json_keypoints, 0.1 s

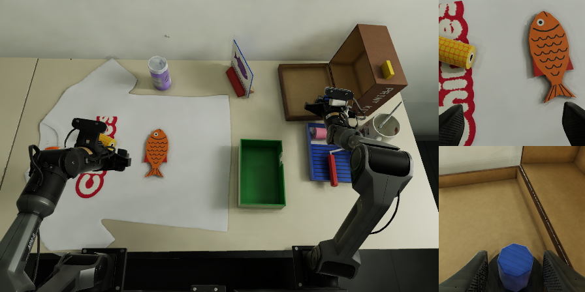R 520 -409 54, 85 -18 -50, -20 -98 0, 47. L 277 267 168, 43 -10 -90, -17 -98 3, 84. Camera 2 -1 874, 39 -3 -92, -2 -100 3
{"right": {"points": [418.0, -387.7, 113.8, 526.7, -375.7, 54.0, 512.9, -441.7, 53.9]}, "left": {"points": [226.3, 279.0, 275.9, 268.3, 216.0, 169.3, 286.4, 318.5, 166.7]}}

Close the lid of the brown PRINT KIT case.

{"right": {"points": [399.4, -383.6, 139.9, 507.9, -371.2, 79.6, 494.2, -437.7, 79.5]}, "left": {"points": [250.6, 249.3, 249.6, 292.1, 186.4, 140.9, 306.7, 296.9, 139.6]}}
